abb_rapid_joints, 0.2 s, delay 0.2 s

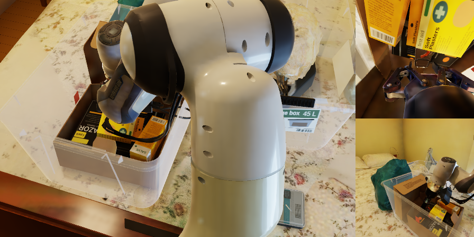R joints 28 27 11 -121 -37 163 51, 486 421 103, 30 12 -95, -37 93 0, 71. Camera -208 9 936, 62 23 -75, 36 -93 0
MoveAbsJ [28.5,27.3,11.1,-121.4,-36.7,163.4,51.0], vmax, fine, tool0;
g_MoveTo 70.8;

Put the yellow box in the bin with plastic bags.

MoveAbsJ [24.0,20.9,17.0,-124.1,-31.2,159.2,42.4], vmax, fine, tool0;
g_MoveTo 70.4;
